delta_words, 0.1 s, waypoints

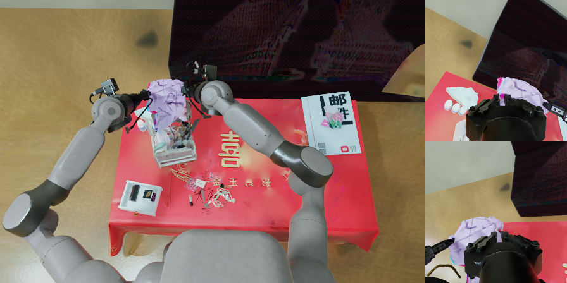R -125 1041 672, -45 71 54, 89 43 17, 9. L -255 1037 650, 23 70 67, 88 -44 16, 9. Camera 1426, -1 92 40, 100 1 0

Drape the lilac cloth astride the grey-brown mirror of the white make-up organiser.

R down 18 tipaway 0 close 9 L left 3 down 24 near 1 tipnear 1 tipleft 1 close 9
